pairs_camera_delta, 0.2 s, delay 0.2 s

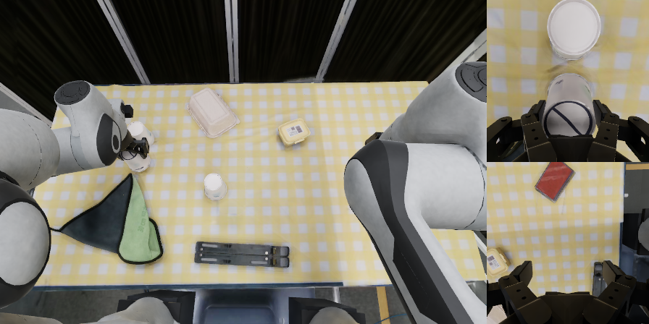R 257 43 589, 2 38 93, -5 92 -38, 85. L -340 -21 871, 0 36 93, 100 -7 2, 57. Camera 879, 0 -37 -93

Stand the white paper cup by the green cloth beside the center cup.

L: position x=+3 y=-6 z=+23 rotation rx=+0.0 ry=+0.0 rz=-0.1 grip=-1
